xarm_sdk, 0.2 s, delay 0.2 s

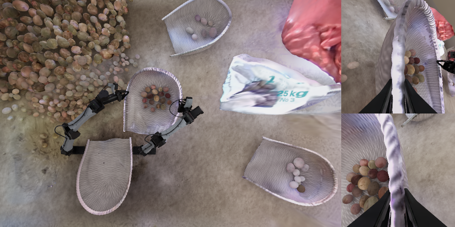R 394 -617 207, 75 34 -57, 8 -90 -43, 20. L 463 -199 235, 47 -79 -40, -41 -60 69, 19. Camera 161 -542 1433, 12 0 -99, 0 -100 0
right.set_servo_cartesian([393.8, -616.8, 207.0, -142.8, -44.7, -23.1])
right.set_gripper_position(170)
left.set_servo_cartesian([463.2, -198.6, 234.7, 120.4, -37.2, 11.1])
left.set_gripper_position(162)

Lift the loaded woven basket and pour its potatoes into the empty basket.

right.set_servo_cartesian([397.4, -611.3, 208.2, -138.2, -45.6, -25.3])
right.set_gripper_position(0)
left.set_servo_cartesian([459.7, -198.8, 253.9, 117.6, -37.2, 13.1])
left.set_gripper_position(0)
